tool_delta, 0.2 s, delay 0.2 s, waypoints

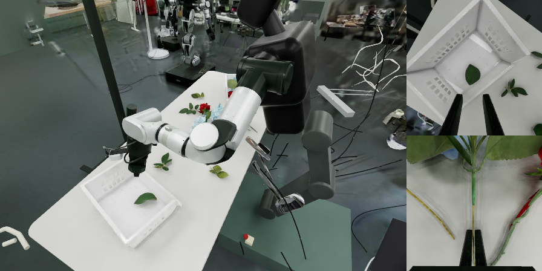R 236 861 1086, -20 98 9, 43 1 90, 3. L -268 657 549, -26 97 -4, -12 1 99, 33. Camera 880, 0 66 75, 100 1 0

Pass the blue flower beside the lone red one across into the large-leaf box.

R506499474499500499497 L499500500500500500499
